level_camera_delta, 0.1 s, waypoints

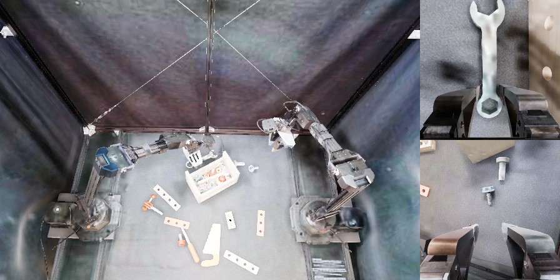R 302 1090 513, -36 89 -29, -20 23 95, 30. L -39 1227 494, 18 98 -5, 42 -12 -90, 25. Camera 1244, 2 90 44, 100 -3 0

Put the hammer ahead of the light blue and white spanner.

R500500500500500499501 L500485500500500499499
